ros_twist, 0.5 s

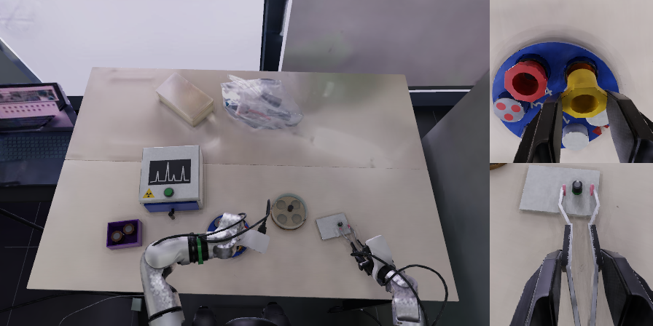R 261 -310 54, 65 27 -71, 37 -93 -1, 28. L 275 39 48, -2 -6 -100, -97 23 1, 30. Camera 78 15 985, 43 0 -90, 2 -100 0

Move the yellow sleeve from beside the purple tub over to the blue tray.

right_twist: {linear: {x: 0.000, y: 0.000, z: 0.000}, angular: {x: 0.00, y: 0.00, z: 0.00}}
right_gripper: {position: 0.023}
left_twist: {linear: {x: 0.001, y: -0.002, z: -0.007}, angular: {x: 0.00, y: 0.00, z: 0.00}}
left_gripper: {position: 0.000}
